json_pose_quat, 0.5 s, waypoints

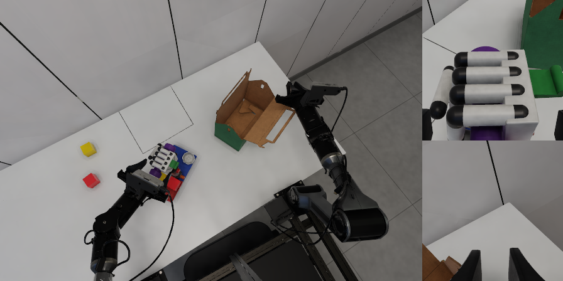R 326 -445 278, 88 -34 -32, -42 -87 -24, 17. L 309 83 247, 47 -74 -49, -85 -53 -1, 84. Camera 79 19 1038, 27 -16 -95, -51 -86 0
{"right": {"position": [0.326, -0.445, 0.278], "rotation": [0.033, 0.774, -0.249, 0.581], "gripper": 0.017}, "left": {"position": [0.309, 0.083, 0.247], "rotation": [0.242, 0.751, -0.422, 0.446], "gripper": 0.084}}

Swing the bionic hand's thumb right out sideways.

{"right": {"position": [0.329, -0.374, 0.267], "rotation": [-0.068, 0.798, -0.282, 0.528], "gripper": 0.023}, "left": {"position": [0.299, 0.116, 0.260], "rotation": [0.248, 0.749, -0.429, 0.440], "gripper": 0.073}}
